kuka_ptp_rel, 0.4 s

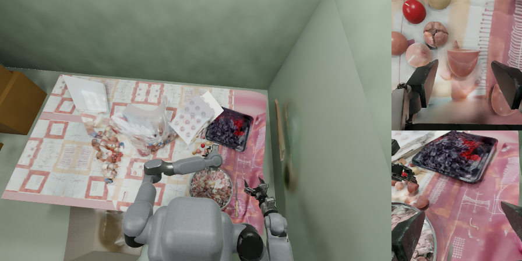R joints -131 61 71 136 38 -21 -16, 303 -337 255, 79 20 -58, 27 -96 3, 88. L joints 11 -86 53 -78 -110 17 -77, 492 -101 65, 41 -1 -91, -3 -100 0, 62. Camera 64 6 1435, 41 2 -91, 10 -100 2

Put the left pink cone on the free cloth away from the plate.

L: PTP_REL {A1 -1.03, A2 -0.95, A3 3.06, A4 3.99, A5 -0.42, A6 -1.75, A7 3.40}
L: GRIP(61.0)
